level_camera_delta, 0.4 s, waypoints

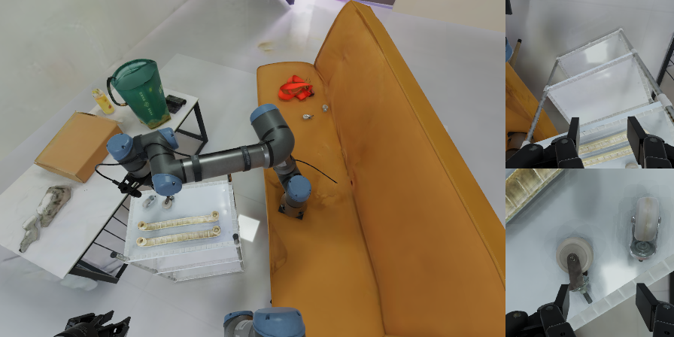R -369 867 421, 9 100 -2, -88 9 47, 62. L -350 726 -14, 9 94 33, -96 0 27, 45. Camera 1231, 0 85 52, 100 0 0

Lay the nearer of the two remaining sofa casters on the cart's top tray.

R474546672502519502500 L500500500500500500499
